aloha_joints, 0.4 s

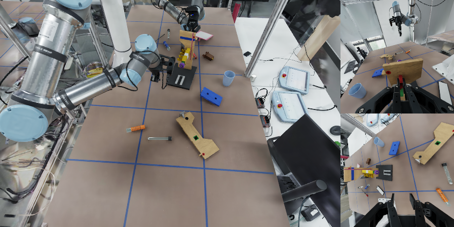R joints 62 -110 137 -59 141 71, 316 -418 344, 10 44 -89, -20 -87 -45, 49. L joints -49 -131 -71 -186 -143 -4, 491 64 284, -14 -86 -49, -95 25 -16, 11. Camera 414 -1141 1008, -3 58 -82, 100 6 0
[-0.857, -2.286, -1.232, -3.254, -2.493, -0.066, 0.13, 1.083, -1.920, 2.389, -1.023, 2.457, 1.248, 0.56]

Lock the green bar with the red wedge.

[-0.848, -2.279, -1.232, -3.256, -2.486, -0.060, 0.00, 1.083, -1.920, 2.389, -1.023, 2.457, 1.248, 0.55]
